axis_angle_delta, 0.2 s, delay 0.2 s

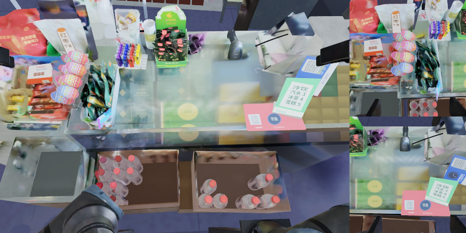R 374 -360 431, 49 2 -87, 2 -100 -1, 87. L 377 356 435, 49 -1 -87, -2 -100 1, 88. Camera 79 -2 766, 45 -3 -89, -3 -100 1

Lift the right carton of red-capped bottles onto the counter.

right position: -2.3 -2.4 -2.9; rotation: 0.03 1.00 -0.02 3.3
left position: -2.0 -4.3 -2.7; rotation: 0.02 1.00 -0.01 2.6
